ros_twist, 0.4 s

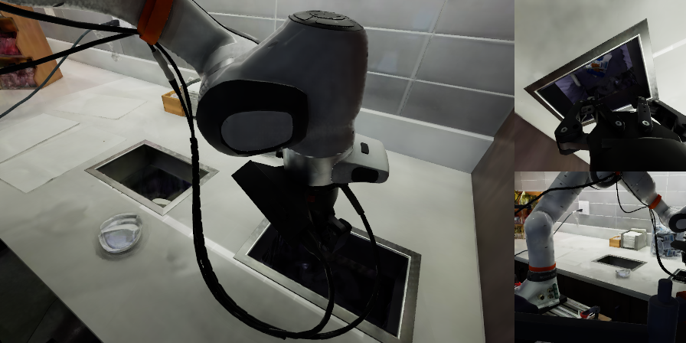R 532 -494 30, 13 -5 -99, 41 91 0, 66. Camera 233 -577 399, 66 44 -61, 57 -82 2

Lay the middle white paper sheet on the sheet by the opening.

twist: {linear: {x: 0.001, y: -0.001, z: 0.000}, angular: {x: 0.00, y: 0.00, z: 0.00}}
gripper: {position: 0.066}
